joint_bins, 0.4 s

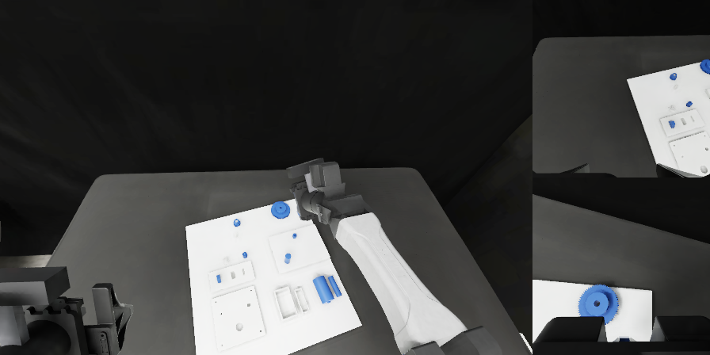R joints 9 143 131 -35 -7 -7, 606 -135 68, 65 23 -73, 33 -94 0, 9. L joints -1 72 72 -40 0 1, 341 243 228, 76 -2 -65, -3 -100 0, 74. Camera 269 -7 642, 63 -4 -77, -6 -100 1

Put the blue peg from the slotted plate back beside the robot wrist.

126 132 128 132 127 127 0 128 128 128 128 128 128 254
